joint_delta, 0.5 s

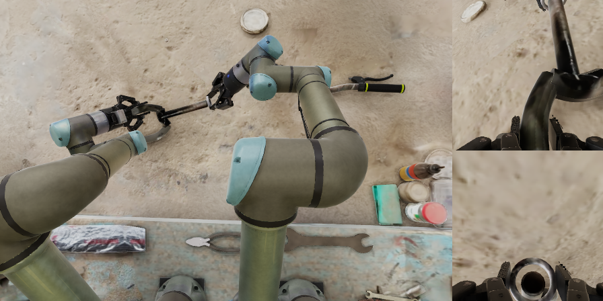R joints 88 -35 77 -110 -51 251, 661 107 63, -28 64 -71, -96 -23 17, 49. L joints 110 -37 103 -178 -133 -85, 636 360 64, 49 -55 -68, -87 -26 -42, 32. Camera 304 -3 1027, 18 6 -98, 1 -100 -5

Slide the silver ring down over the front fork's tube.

R516500507481506519460 L500500500500500500468
